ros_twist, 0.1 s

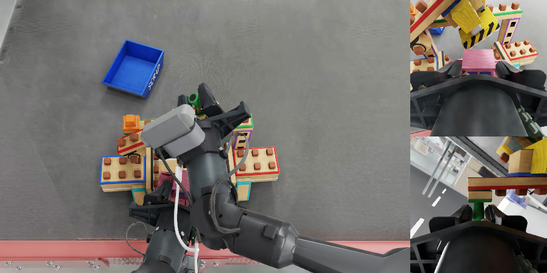R 345 -19 306, 98 9 -16, -17 82 -54, 18. L 238 0 154, 83 -21 -52, -23 -97 4, 52. Camera -6 -4 840, 46 -5 -88, -4 -100 3

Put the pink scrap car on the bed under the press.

right_twist: {linear: {x: 0.000, y: 0.000, z: 0.000}, angular: {x: 0.00, y: 0.00, z: 0.00}}
right_gripper: {position: 0.016}
left_twist: {linear: {x: 0.053, y: -0.013, z: -0.069}, angular: {x: 0.02, y: 0.09, z: 0.23}}
left_gripper: {position: 0.049}
